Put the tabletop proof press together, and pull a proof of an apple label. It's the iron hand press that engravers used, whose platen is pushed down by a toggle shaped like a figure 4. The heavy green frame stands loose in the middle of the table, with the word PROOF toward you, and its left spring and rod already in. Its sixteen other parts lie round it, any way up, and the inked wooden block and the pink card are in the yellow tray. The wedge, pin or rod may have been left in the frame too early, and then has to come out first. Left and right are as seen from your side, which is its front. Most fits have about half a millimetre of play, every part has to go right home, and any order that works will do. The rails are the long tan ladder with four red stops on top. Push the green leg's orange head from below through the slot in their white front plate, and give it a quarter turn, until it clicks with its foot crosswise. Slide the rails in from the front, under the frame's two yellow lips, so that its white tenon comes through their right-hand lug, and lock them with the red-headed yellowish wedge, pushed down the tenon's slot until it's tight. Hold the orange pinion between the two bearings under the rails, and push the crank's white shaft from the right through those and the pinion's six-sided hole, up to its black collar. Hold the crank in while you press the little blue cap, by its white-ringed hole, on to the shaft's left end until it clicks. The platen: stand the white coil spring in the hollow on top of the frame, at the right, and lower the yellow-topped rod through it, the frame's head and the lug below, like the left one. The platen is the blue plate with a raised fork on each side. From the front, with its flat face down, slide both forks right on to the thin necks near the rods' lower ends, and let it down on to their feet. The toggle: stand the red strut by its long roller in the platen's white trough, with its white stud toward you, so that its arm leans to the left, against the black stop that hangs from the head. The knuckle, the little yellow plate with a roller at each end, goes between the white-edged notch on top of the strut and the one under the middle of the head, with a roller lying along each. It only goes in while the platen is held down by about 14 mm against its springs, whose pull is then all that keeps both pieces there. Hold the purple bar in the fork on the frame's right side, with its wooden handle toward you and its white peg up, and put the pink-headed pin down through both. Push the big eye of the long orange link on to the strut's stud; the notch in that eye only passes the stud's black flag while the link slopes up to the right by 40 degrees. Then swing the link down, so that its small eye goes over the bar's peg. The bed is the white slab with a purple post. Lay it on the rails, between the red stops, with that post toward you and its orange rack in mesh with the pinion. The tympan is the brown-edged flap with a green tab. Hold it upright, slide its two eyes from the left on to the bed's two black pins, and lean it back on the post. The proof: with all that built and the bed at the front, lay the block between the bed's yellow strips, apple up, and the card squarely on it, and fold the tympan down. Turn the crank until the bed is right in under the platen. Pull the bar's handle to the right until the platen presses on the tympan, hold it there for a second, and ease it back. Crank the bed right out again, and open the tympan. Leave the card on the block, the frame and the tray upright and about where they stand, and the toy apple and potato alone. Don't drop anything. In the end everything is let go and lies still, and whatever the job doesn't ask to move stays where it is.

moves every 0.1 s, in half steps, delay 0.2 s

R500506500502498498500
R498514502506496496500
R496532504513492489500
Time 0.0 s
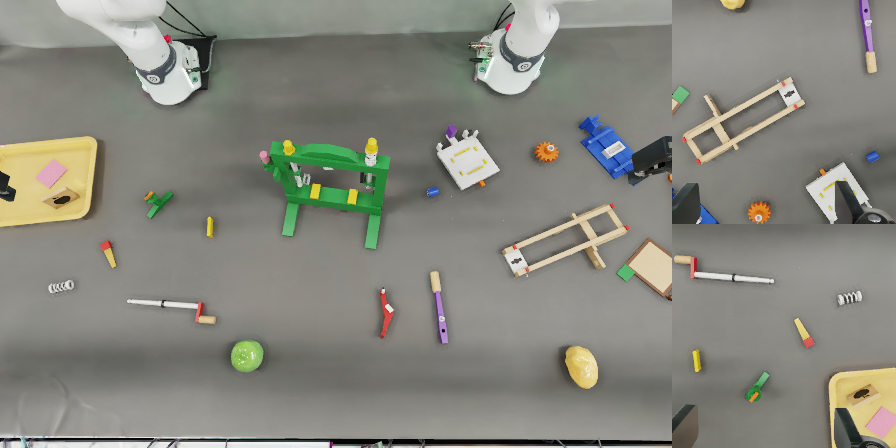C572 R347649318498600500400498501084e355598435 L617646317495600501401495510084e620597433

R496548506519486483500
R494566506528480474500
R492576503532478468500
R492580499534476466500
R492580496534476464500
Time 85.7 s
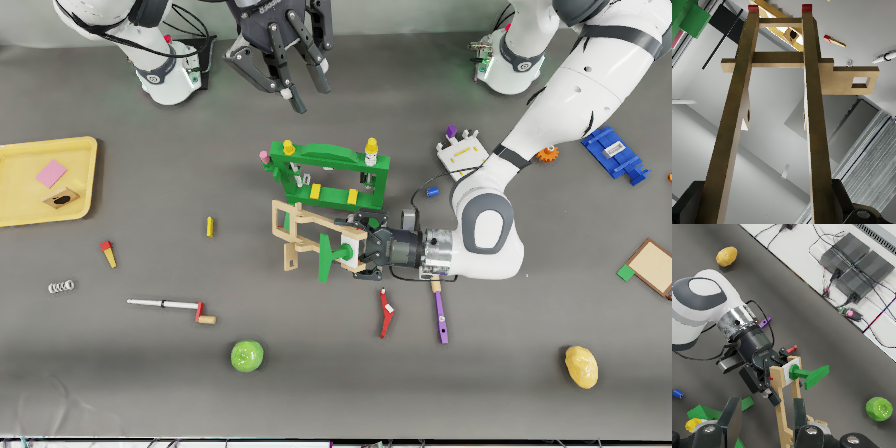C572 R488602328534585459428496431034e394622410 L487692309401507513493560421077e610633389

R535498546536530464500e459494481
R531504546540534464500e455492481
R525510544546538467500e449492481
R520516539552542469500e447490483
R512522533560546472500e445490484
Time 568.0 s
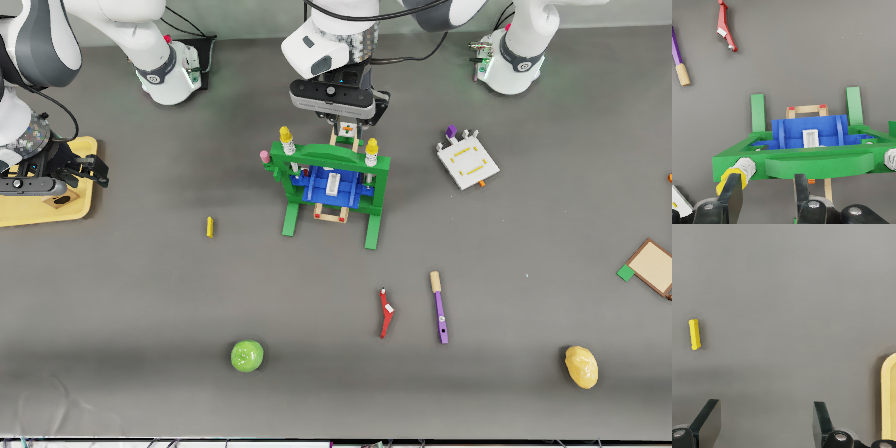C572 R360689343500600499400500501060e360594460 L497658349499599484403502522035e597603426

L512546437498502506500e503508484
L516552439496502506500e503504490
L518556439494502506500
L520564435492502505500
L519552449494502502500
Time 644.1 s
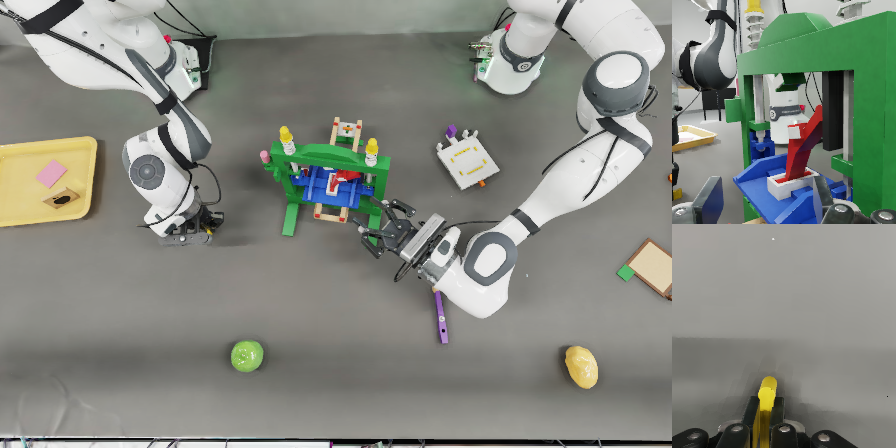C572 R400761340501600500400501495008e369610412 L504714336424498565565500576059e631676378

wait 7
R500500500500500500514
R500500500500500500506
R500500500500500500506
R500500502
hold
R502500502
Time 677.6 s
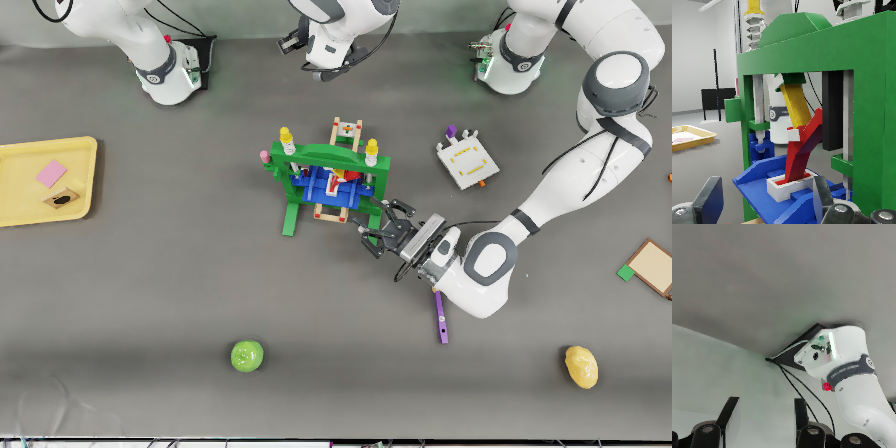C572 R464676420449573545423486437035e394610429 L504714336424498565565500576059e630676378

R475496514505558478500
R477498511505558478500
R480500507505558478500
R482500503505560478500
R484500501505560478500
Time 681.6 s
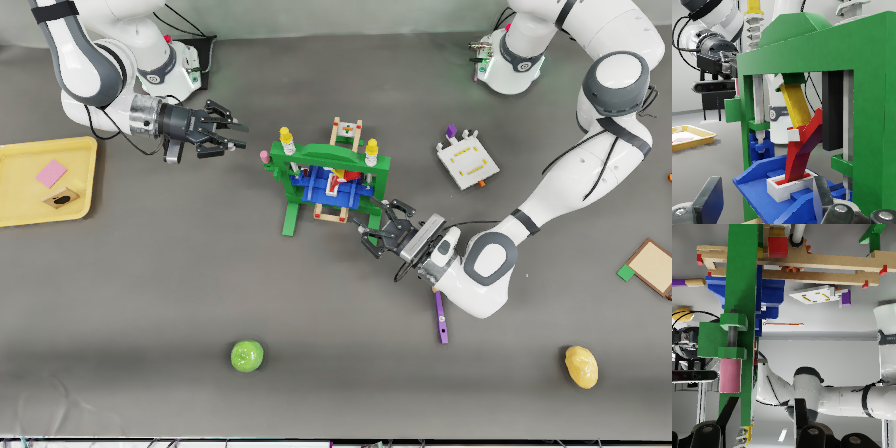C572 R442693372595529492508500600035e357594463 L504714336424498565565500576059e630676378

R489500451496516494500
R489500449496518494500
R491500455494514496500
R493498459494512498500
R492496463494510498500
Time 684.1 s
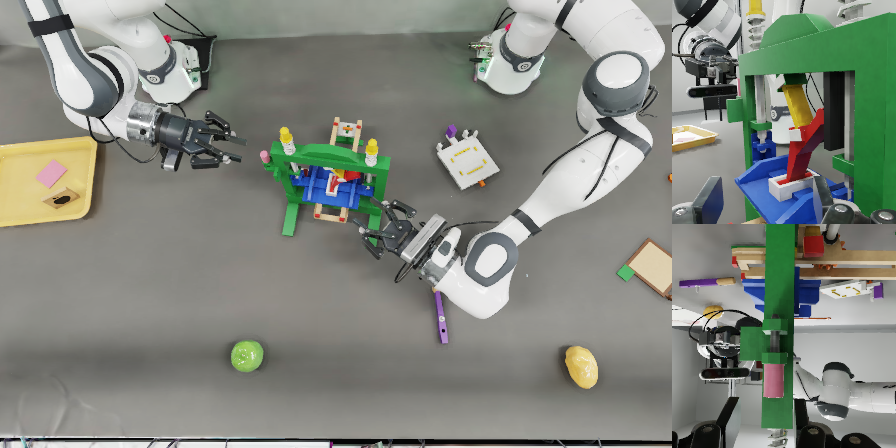C572 R440694364595526483518500598035e358594459 L505714335424498565565501576059e631675378

L542416471495484478500
L539412480494482474500
L526440498495488478500e559420522
L524442502497486478500e555424525
L522444501497484478500
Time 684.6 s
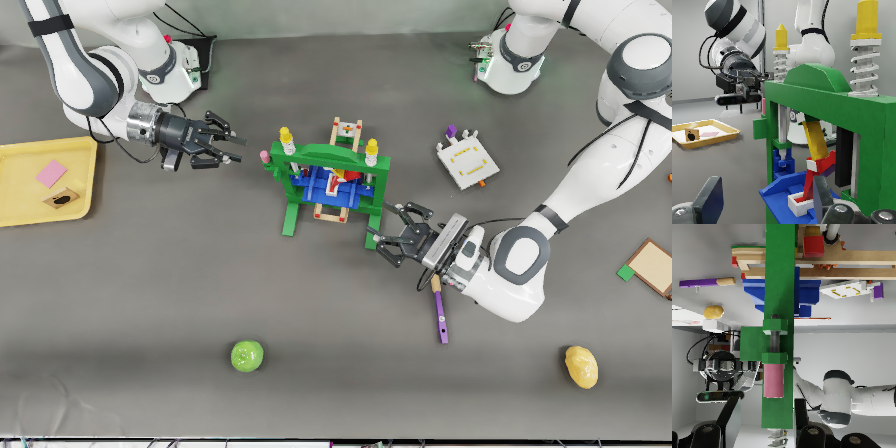C572 R440694364595526483518500598035e358594459 L511699326418505558558498582059e638667379

L526440496497482478500
L524458502497486480500
L526454500498486476476
L526450496498484476476
L527438492498480474477
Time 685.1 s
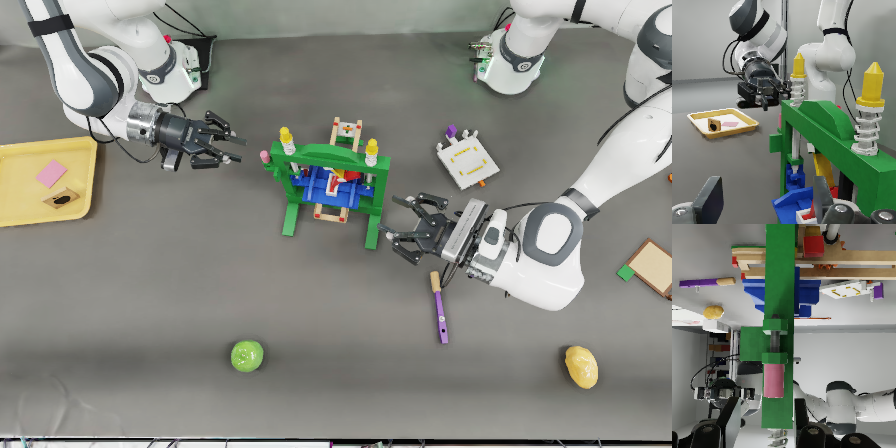C572 R440694364595526483518500598035e358594459 L515685323414513550550495587059e646656384

L522454497499482478492
L524452498499480478500e527422544
L524448496501478478500e525420548
L527440492501474478500
L522458497501480482500
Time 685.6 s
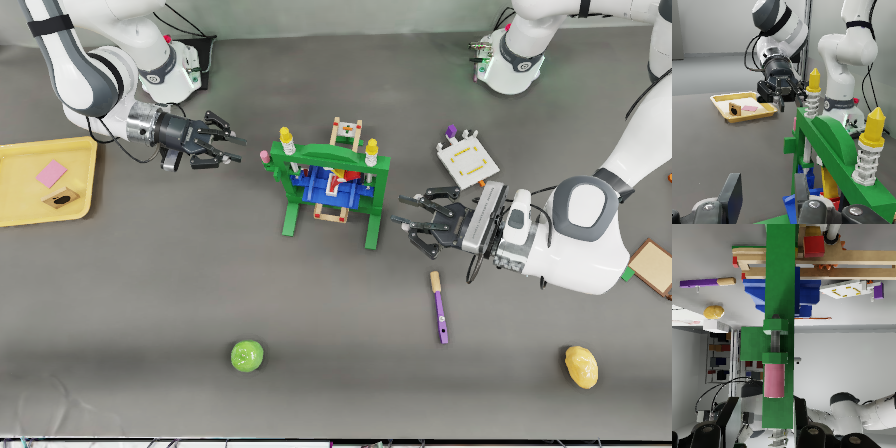C572 R440694364595526483518500598035e358594459 L520672320412523541540492591035e650644389

L524458498501478480500
L524454496501476478500
L525442492501472478500
L520458495503478482500
L520454497503474482500
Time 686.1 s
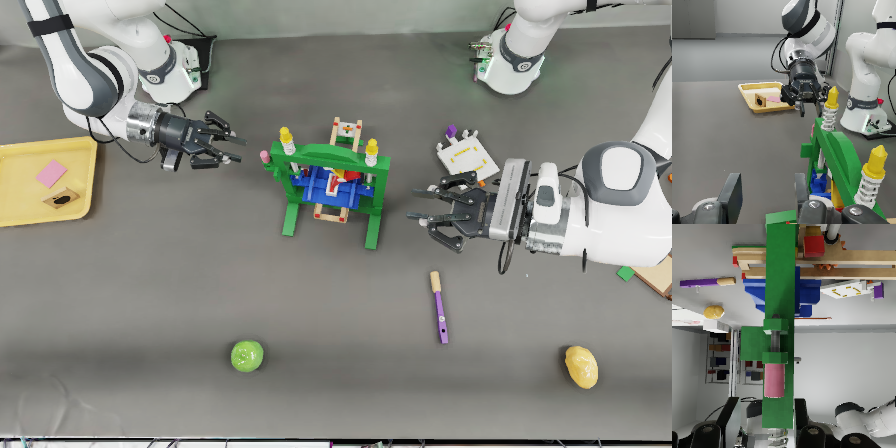C572 R440694364595526483518500598035e358594459 L524658316409531529527490596035e653634396

L520452495503472480500
L520444493503468480500
L522436497501464478500
L522434497501462478500
L520444499501462478500e472412592
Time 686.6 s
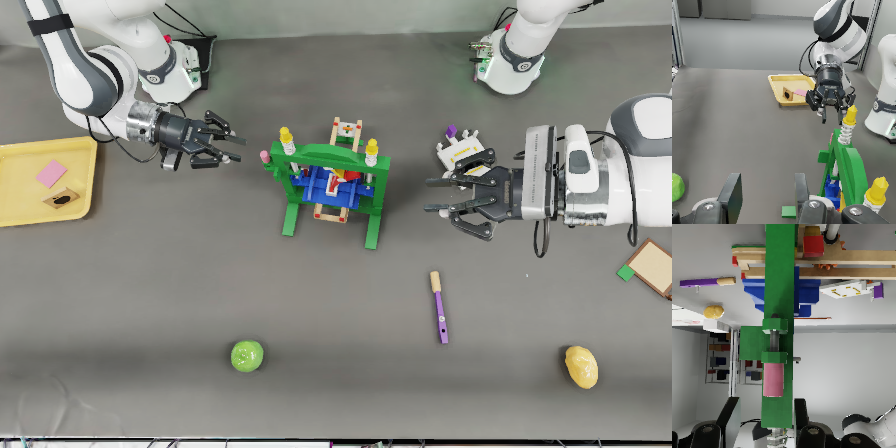C572 R440694365595526483518500598035e358594459 L528643314409539516512489599035e653622405

L520448499501460478500
L518448499503456478500
L514462499503460480500
L510462499503456480500
L506462498501450480500
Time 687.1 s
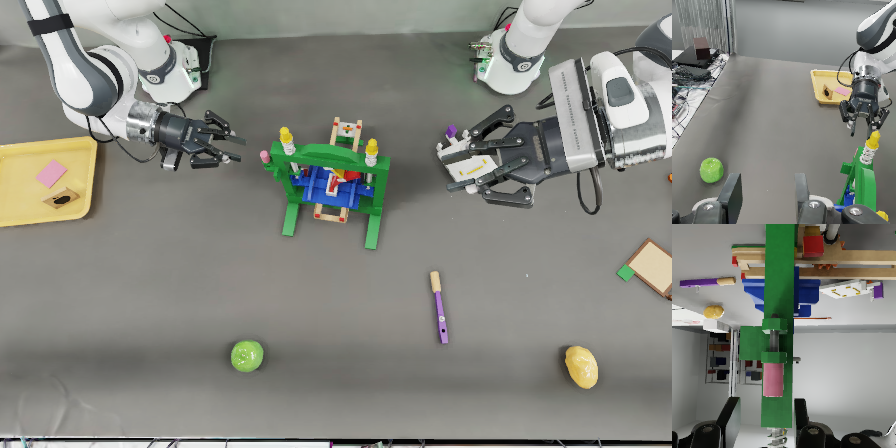C572 R440694365595526483518500598035e358594460 L531624314412547496490490599035e650609420

L500462498501444480500
L496470500501442478500
L488492493501440478500
L485512485501438478500
L479534481499438482500
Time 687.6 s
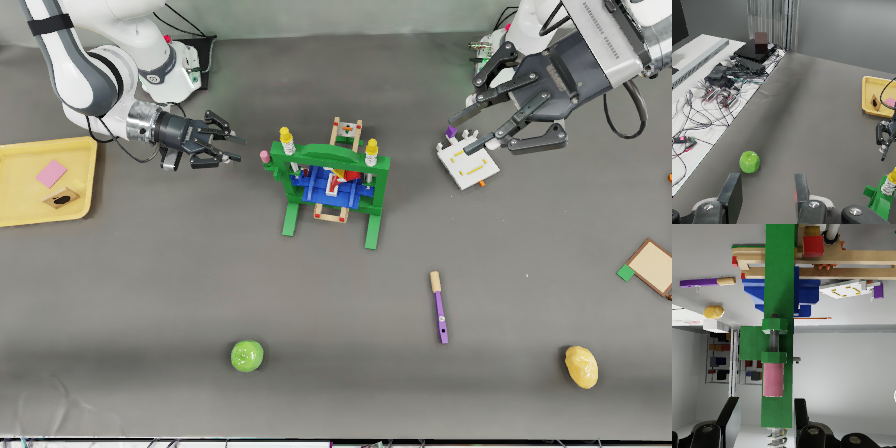C572 R440694365595526483518500598035e358594460 L531607318420553471463494593035e643599437

L475550478499440484500
L472578474499440486500
L470598468499440488500
L475622458501446490500
L479638451503452492500
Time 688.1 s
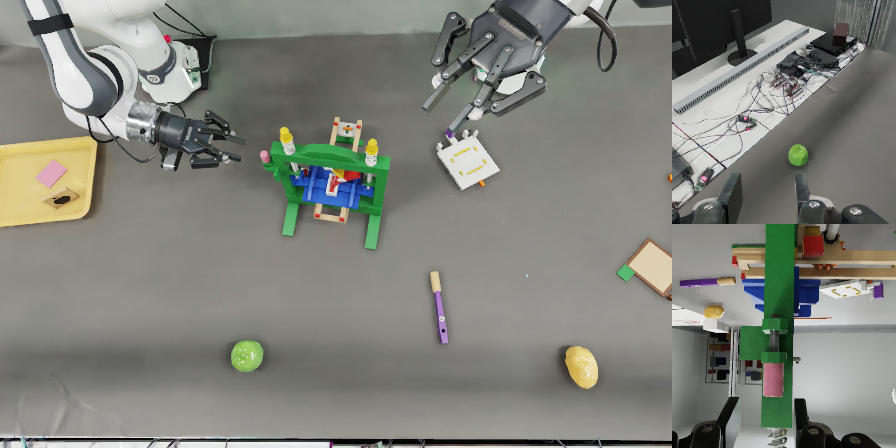C572 R440694365595526483518500598035e358594460 L523604321440557444432501573035e632594449

L489636447502460494500
L500638444504464496500
L505638446504468496500
L511640447504468496500
L515642447506470496500
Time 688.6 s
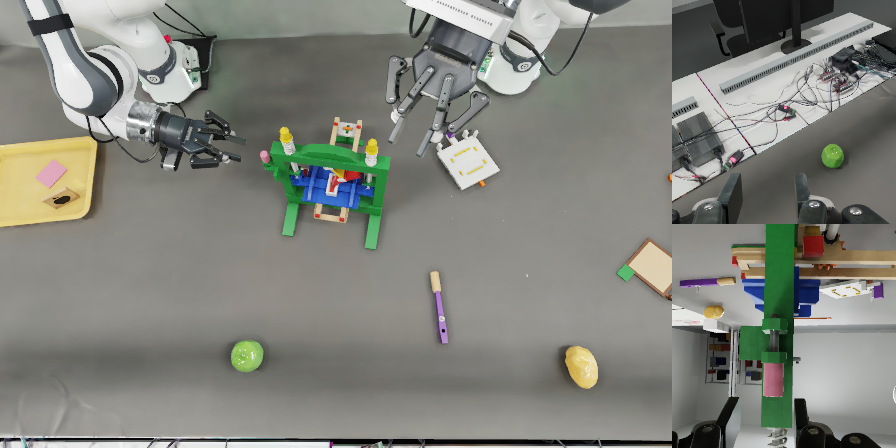C572 R440694365595526483518500598035e358594460 L516619319458557429416505554035e622593450

L517644449506472496500
L519646447506474496500
L523622453506480496500
L527622454506482498500
L531624454506482498500
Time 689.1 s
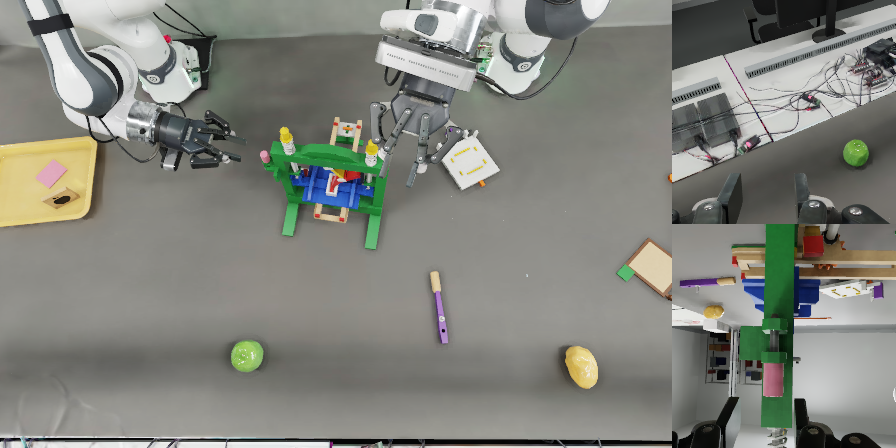C572 R440694365595526483518500598035e358594460 L514637315469557424409505541035e615593448

L537634452506478498500
L535618458506482496500
L539620458508482497500
L543624457508484497500
L551632455508482497500
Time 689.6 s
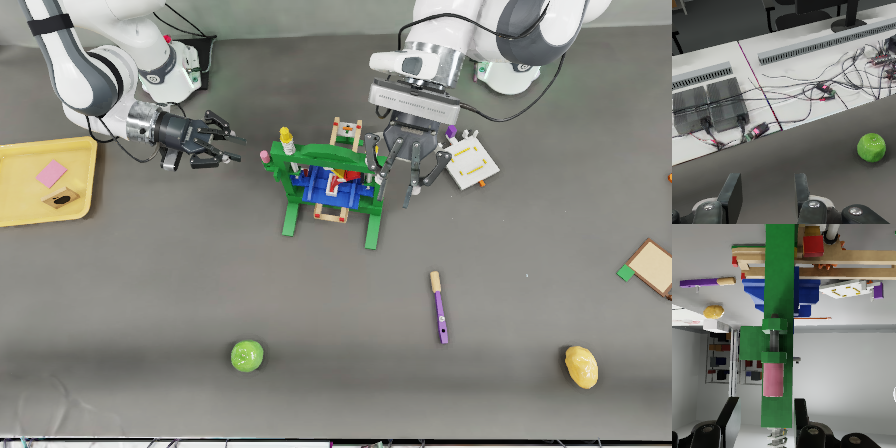C572 R440694365595526483518500598035e358594460 L514651312475557422406504534035e610595444

L549616459508484497500
L551620459508484499500
L553622459506484498500
L557630459506482498500
L552614465508484497500
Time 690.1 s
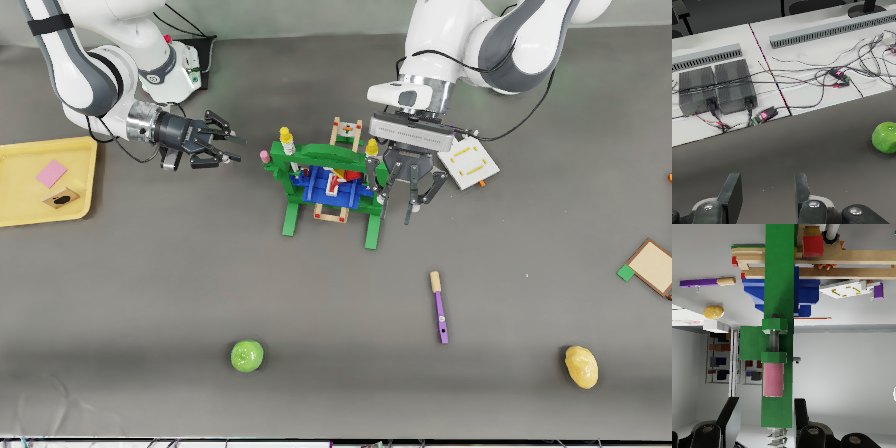C572 R440694365595526483518500598035e358594460 L516665310479559422404503528035e605596441

L552616465508484497500e468520460
L554618465508484497500e467522458
L560626464508482497500
L556612465508484497500
L558616468508484497500
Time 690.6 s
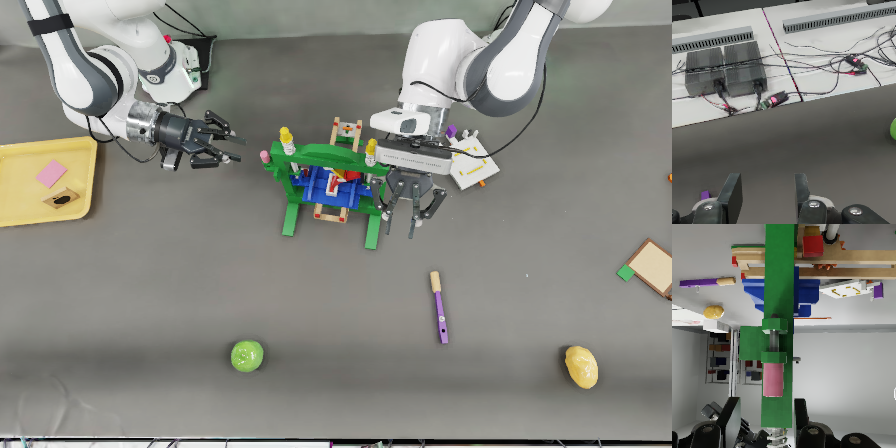C572 R440694365595526483518499598035e358594460 L520679307484560422402502522035e601598437

L560618468508484497500
L566626466508484499500
L564608468508486497500
L570610466508486497500
L574612465508484497500
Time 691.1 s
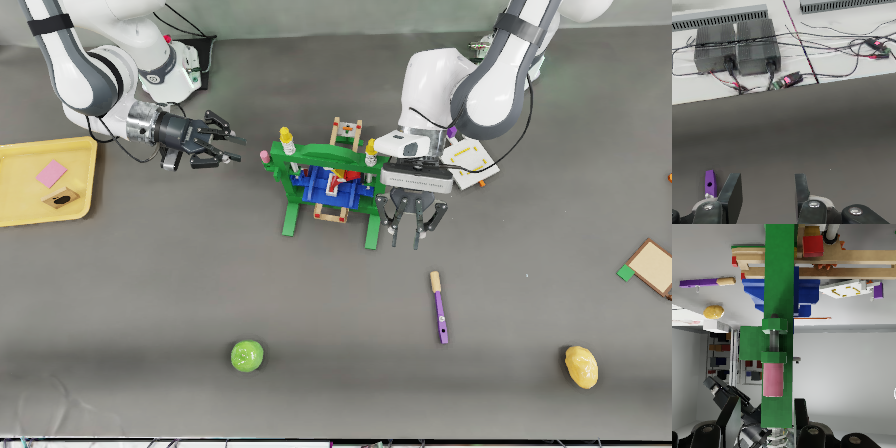C572 R440694365595526483518499598035e358594460 L524694306488563423401501516035e597601432

L578618465508482499500
L570602466506486496500
L572606466506486496500
L574608465506486496500
L578616465508484499500
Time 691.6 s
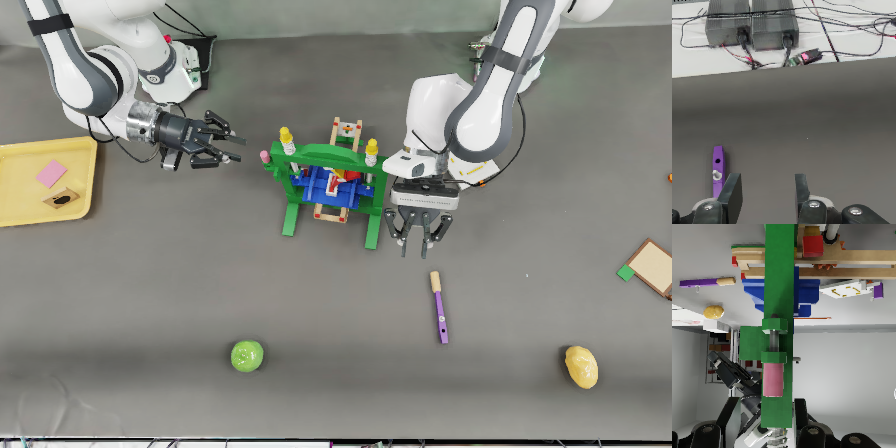C572 R440694365595526483518499598035e358594460 L530708304492565425401500510035e592604428

L572600466508486497500
L574602467508486497500
L576604465506486496500
L580608465506484496500
L574596469506486496500e475544452
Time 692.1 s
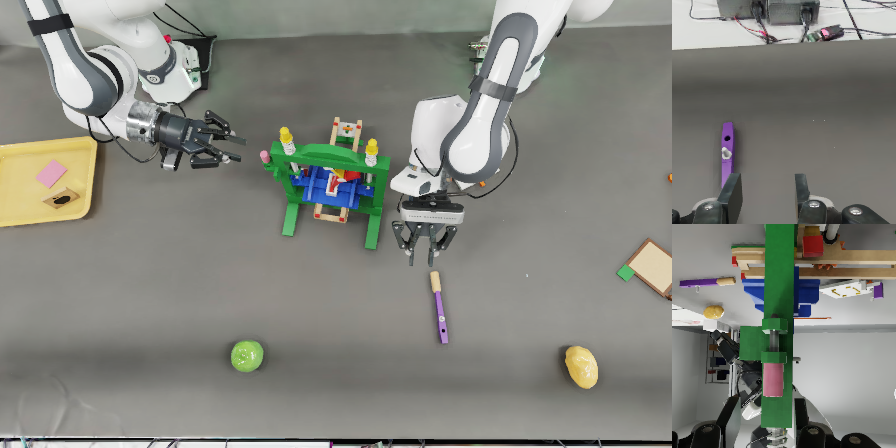C572 R440694365595526483518499598035e358594460 L536721303495568427400499505035e588609423

L570592470506486494500e479544453
L566582472504488496500
L564574474504488496500
L562570476504490496500
L558564478504490496500
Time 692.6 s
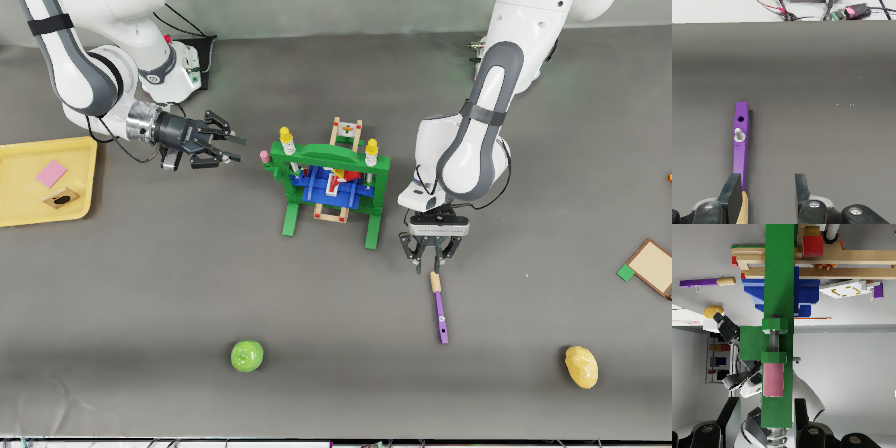C572 R440694365595526483518499598035e358594460 L542733301499569428400498500035e585613417

L553560479504492496500
L553556481504492496500
L553554481504492494500
L553554483504492494500
L553554483504492494500
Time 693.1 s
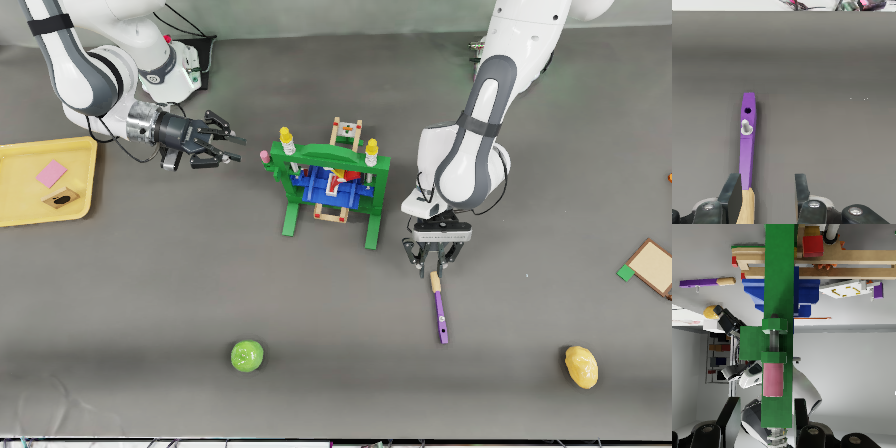C572 R440694365595526483518499598035e358594460 L544738299500570429400497497035e584616415

L551550485504492496500
L549544485502492496500
L549540485502494496500
L547536485502494494500
L547536485502494494500
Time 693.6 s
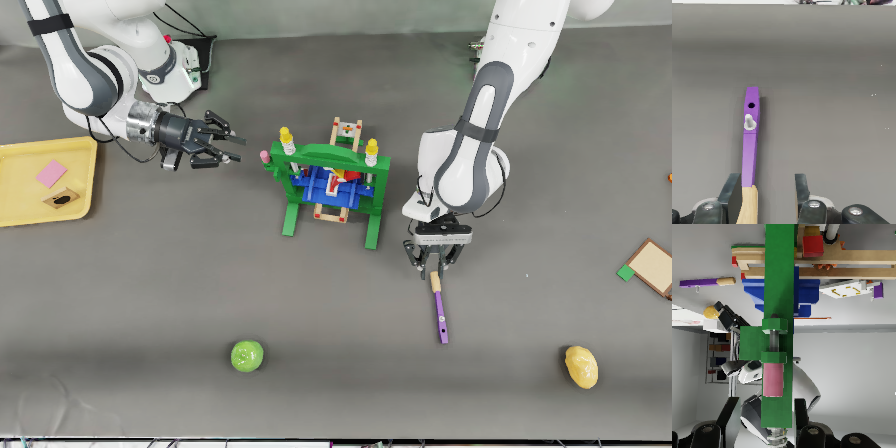C572 R440694365595526483518499598035e358594460 L545740299501571429400497496035e583617413

L547536487504494494500
L545534487502494494500
L531524490
L514512493
hold
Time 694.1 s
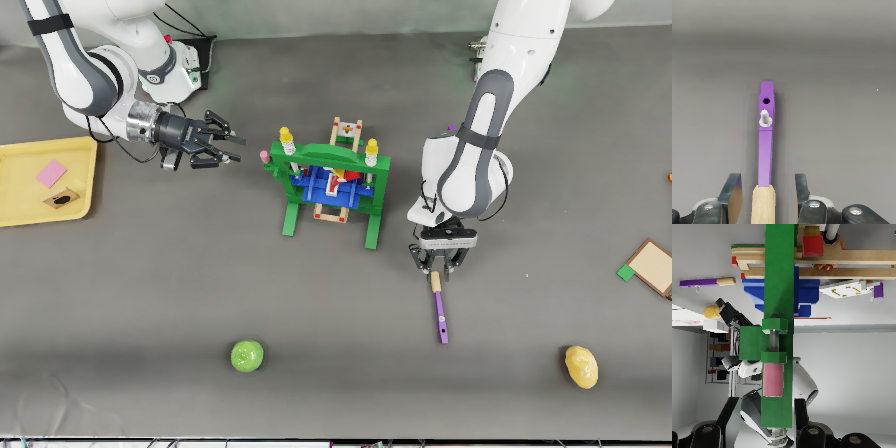C572 R440694365595526483518499598035e358594460 L550744298504571430400499494035e583619412

L494492502
L494490504
L498492506
L500494506
L502496506
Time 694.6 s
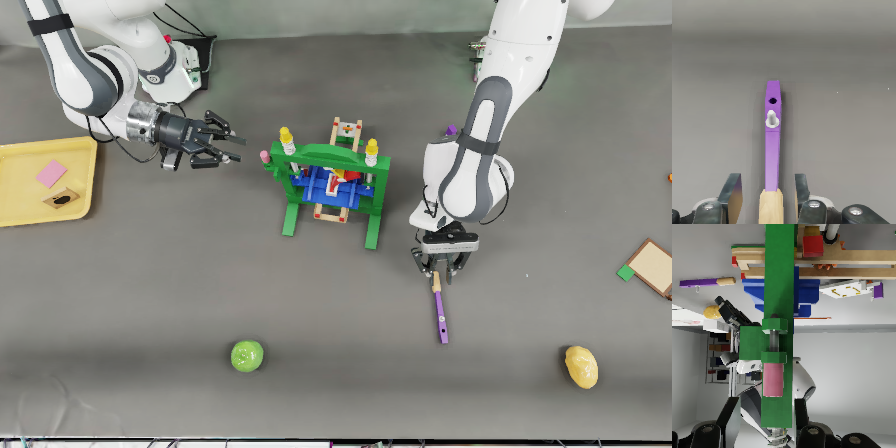C572 R440694365595526483518499598035e358594460 L551746297504571430400500494035e582620411

L504496506
L506496504
L506498504
L506498506
L504498506
L504498506
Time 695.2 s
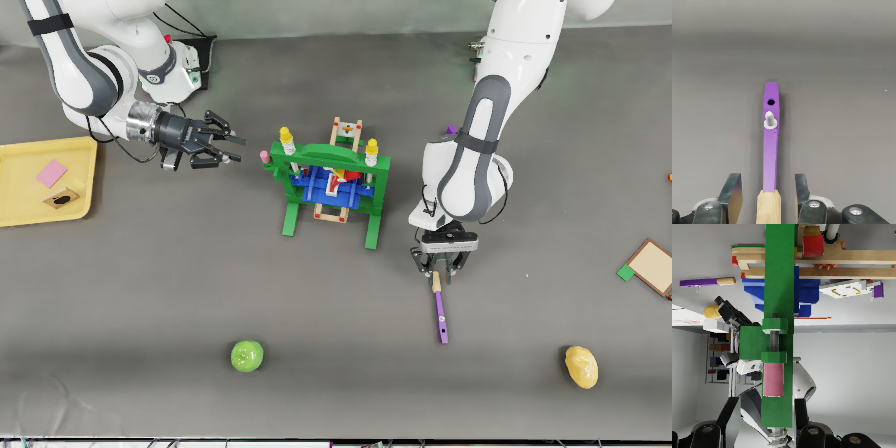C572 R440694365595526483518500598035e358594460 L551745297504571430400500494035e582620411

L502498504
hold
hold
hold
hold
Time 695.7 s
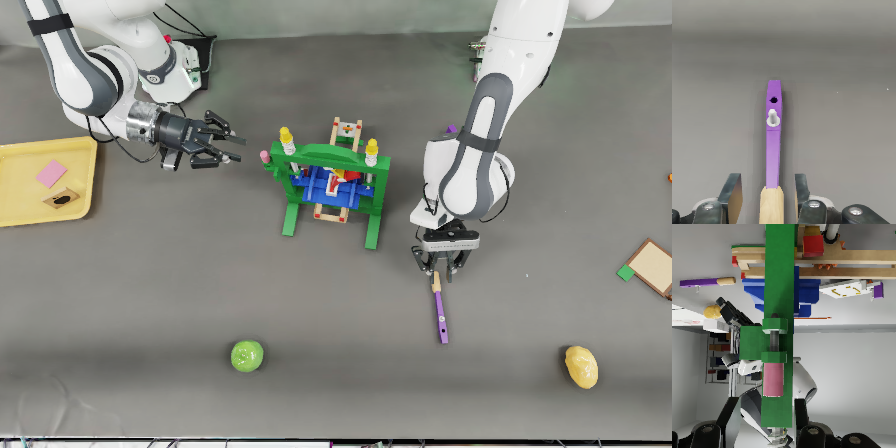C572 R440694365595526483518500598035e358594459 L551745298504571430400499493035e582620412

hold
R508502499
R518504497
R534508494
R547512491
R543516489
R543520485
R537522482
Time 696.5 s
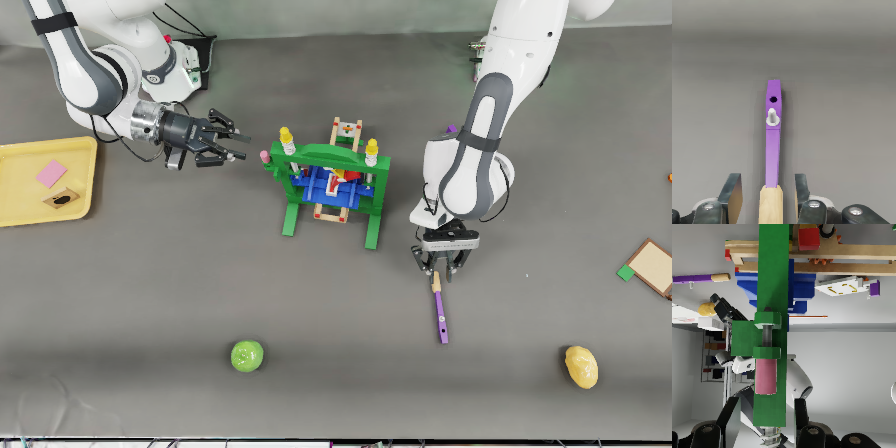C572 R444693365595526484516500599035e358594459 L551745298504571430400499493035e582620412

R535522480
R531522480
R529522482
R527520482
R523520483496504500500
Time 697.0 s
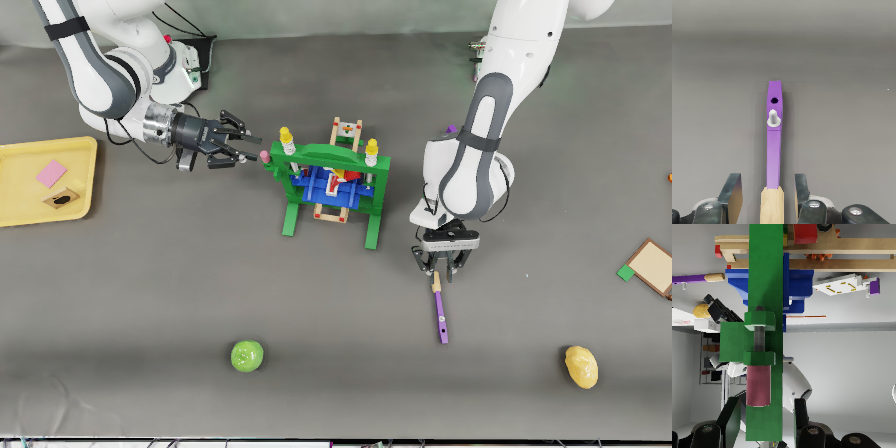C572 R449695365595526485516498599035e360594456 L552745297505571430400500493035e582620412

R521518483496504500500
R519518485494504500500
R515518485494504502500
R513516487496504502500
R511516487496506502500
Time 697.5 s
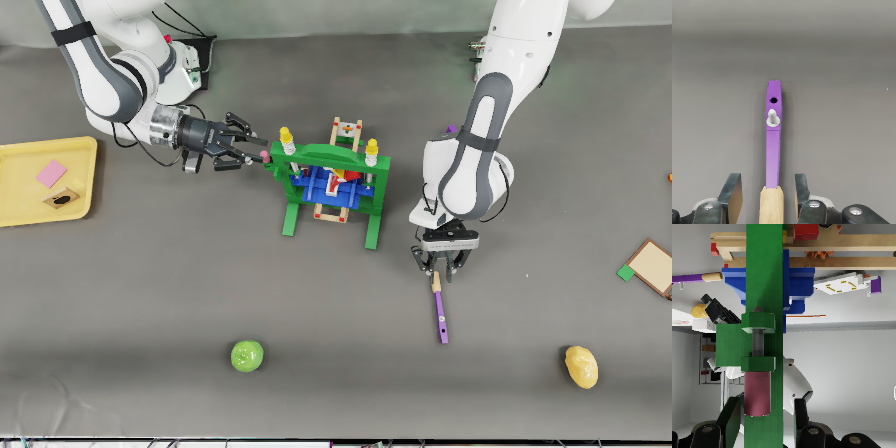C572 R452695364595526485516498599035e361595453 L551745298505571430400500493035e582620412

R509514487496506500500
R509514489496506500500
R507514488496504500500
R506514492
R504510492
